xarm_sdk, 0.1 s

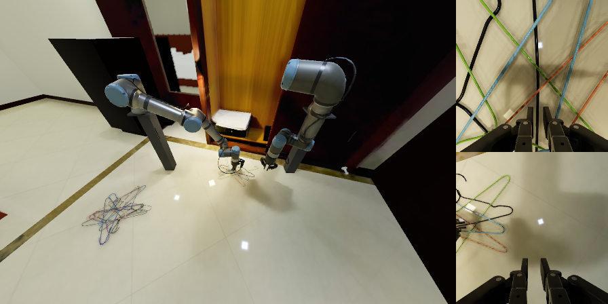R -233 -292 293, 10 4 -99, -51 -85 -8, 20. L -46 -51 20, 0 0 -100, -94 34 0, 16. Camera -891 -8 1075, 73 2 -68, 3 -100 0
right.set_servo_cartesian([-232.6, -292.4, 292.6, -175.2, -4.1, -31.4])
right.set_gripper_position(193)
left.set_servo_cartesian([-46.2, -51.5, 20.1, -179.9, 0.2, -109.9])
left.set_gripper_position(158)

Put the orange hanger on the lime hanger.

right.set_servo_cartesian([-232.6, -292.4, 292.6, -175.2, -4.1, -31.3])
right.set_gripper_position(195)
left.set_servo_cartesian([-45.5, -51.5, 18.2, -179.9, 0.2, -109.9])
left.set_gripper_position(160)
